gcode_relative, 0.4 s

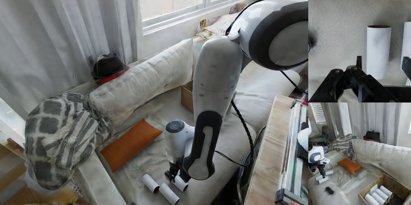R 386 283 292, -15 8 -99, 18 98 5, 66. Camera 275 543 1071, 47 -54 -70, -79 -61 -6

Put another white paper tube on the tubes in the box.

G91 G1 X0.1 Y-0.2 Z1.1 A0.0 B0.2 C0.1 S65.9
